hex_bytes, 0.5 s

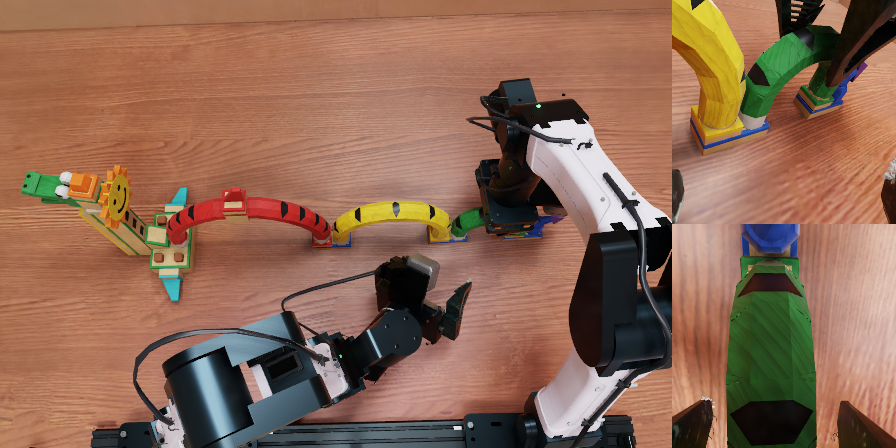R 233 824 308, 0 100 -8, 7 -8 -99, 58. L 143 830 215, 63 31 72, 77 -35 -53, 91. Camera 908, -1 94 34, 100 1 0

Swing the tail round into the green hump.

80377855D8F67D580A5C3800800800800800800009
